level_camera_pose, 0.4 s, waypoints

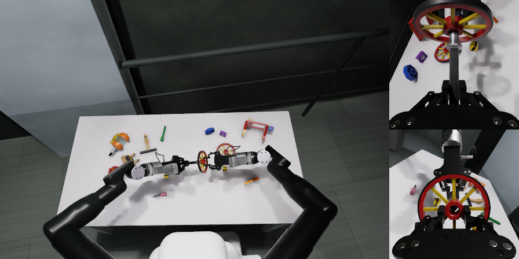R 56 1102 403, -98 21 0, -9 -40 91, 25. L -44 1138 406, 82 47 31, 11 41 -90, 12. Camera 1277, 0 89 46, 100 0 0
R514776351402521500491460591025 L489784351582547531511541410012

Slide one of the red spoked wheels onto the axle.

R511777351402522500491460591009 L489784352582547531511541410000
